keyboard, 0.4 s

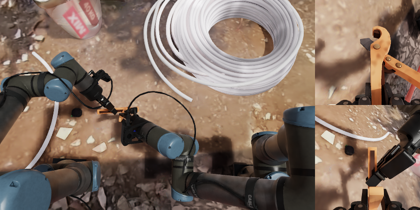R -157 816 178, -66 60 45, 11 -51 85, 21. L -211 877 222, 49 76 -42, 60 -64 -48, 21. Camera 1155, -1 96 27, 100 1 0

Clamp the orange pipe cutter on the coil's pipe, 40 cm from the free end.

R> d5 i1 q2 j3 x21 L> a1 f3 w2 e2 l3 x20
